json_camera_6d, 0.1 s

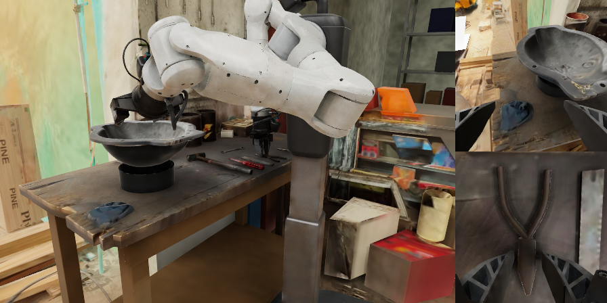R 143 8 1370, 9 97 22, -65 23 -73, 30. L -200 -67 754, -46 35 81, 83 -16 54, 80. Camera 416, 0 -96 -29
{"right": {"position": [0.143, 0.008, 1.370], "rotation": [0.755, 0.084, -0.650, -0.650, 0.226, -0.726], "gripper": 0.030}, "left": {"position": [-0.200, -0.067, 0.754], "rotation": [-0.322, -0.921, 0.218, 0.827, -0.161, 0.538], "gripper": 0.080}}

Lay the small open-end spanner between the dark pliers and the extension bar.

{"right": {"position": [0.143, 0.002, 1.367], "rotation": [0.755, 0.084, -0.650, -0.650, 0.226, -0.726], "gripper": 0.032}, "left": {"position": [-0.200, -0.067, 0.754], "rotation": [-0.322, -0.921, 0.218, 0.827, -0.161, 0.538], "gripper": 0.080}}
